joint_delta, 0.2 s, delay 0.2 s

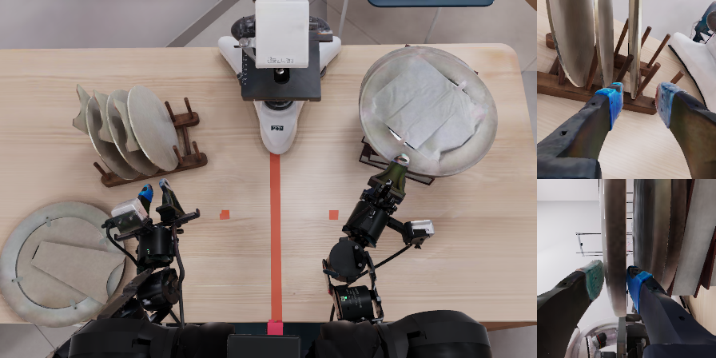R joints -9 -4 -5 80 85 19 38, 328 -215 180, 85 -52 -2, -1 1 -100, 19. L joints 5 -36 41 81 -71 18 -40, 317 211 117, 97 11 -20, 18 -92 35, 26. Camera 7 3 998, 34 1 -94, -2 -100 -1

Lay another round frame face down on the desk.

R498498499497467509515481 L501501497500503500501499
